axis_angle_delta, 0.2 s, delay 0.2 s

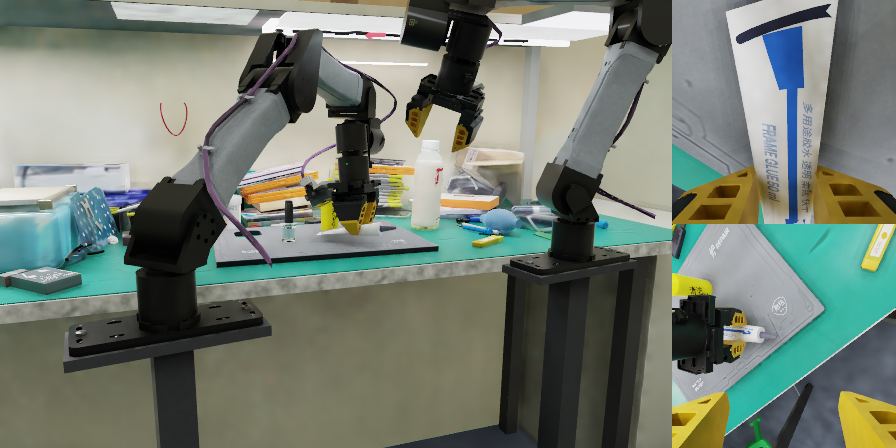R 150 -153 207, 45 -2 -89, -72 -60 -35, 58. L 273 -69 40, -14 -1 -99, 60 -80 -8, 24. Camera -582 382 238, 89 -42 -19, -43 -90 -1

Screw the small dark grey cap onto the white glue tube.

right position: 0.2 0.0 0.1; rotation: 0.14 -0.36 -0.92 0.5; gripper: 5.9
left position: 1.1 0.2 -1.1; rotation: 0.50 -0.87 0.03 4.9; gripper: 1.4
